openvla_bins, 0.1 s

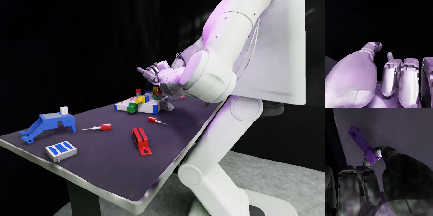R 25 -163 1359, -10 64 76, 99 -4 16, 19, tips -37 -82 196, -34 -107 196, -18 -75 99, 1 -78 90, 19 -87 80. L -122 -205 864, -79 -60 9, 19 -10 98, 24, tips -43 80 196, -41 111 196, -17 75 101, 3 76 93, 21 82 84. Camera 243, 0 -97 -26

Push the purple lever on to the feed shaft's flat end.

128 128 128 128 128 128 21 128 128 128 128 128 128 128 128 128 128 128 128 128 128 128 132 126 123 122 127 146 70 128 128 128 128 128 128 128 128 128 128 128 128 128 128 128
